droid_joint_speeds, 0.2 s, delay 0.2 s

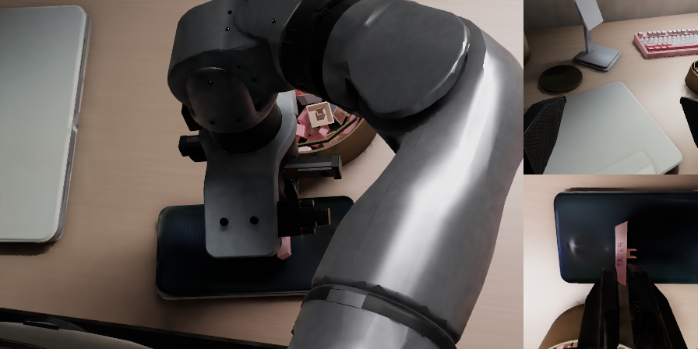R joints -88 -28 99 18 -2 -39 66, 197 -37 37, -28 -6 -96, -15 99 -2, 6. L joints 15 18 73 -38 -20 46 -82, 169 279 190, 90 -36 -26, -36 -93 3, 82. Camera 20 -212 708, 28 27 -92, 17 -96 -23

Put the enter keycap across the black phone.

[0.00, 0.00, 0.01, -0.01, 0.00, 0.00, -0.01, 1.00, 0.00, 0.00, 0.00, 0.00, 0.00, 0.00, 0.00, 0.00]
